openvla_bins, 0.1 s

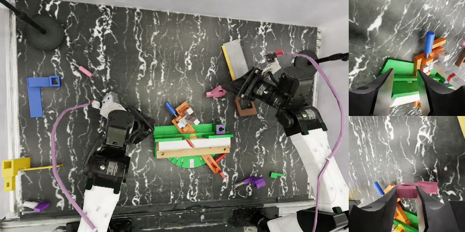R 183 -101 668, -63 -52 58, 64 8 77, 25. L -88 21 637, 19 -49 85, 76 -48 -44, 33. Camera 723, 18 6 -98

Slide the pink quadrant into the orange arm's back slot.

123 130 128 135 125 117 0 128 128 128 128 128 128 94
